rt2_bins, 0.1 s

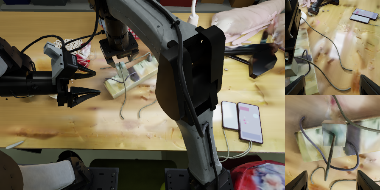R 368 76 147, 7 6 -100, 44 -90 -2, 58. L 244 137 204, 30 -85 -43, -94 -33 0, 64. Camera 19 -5 559, 47 1 -88, 1 -100 0

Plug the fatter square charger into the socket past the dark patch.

0 129 128 130 128 127 128 107 128 128 128 128 128 128 86
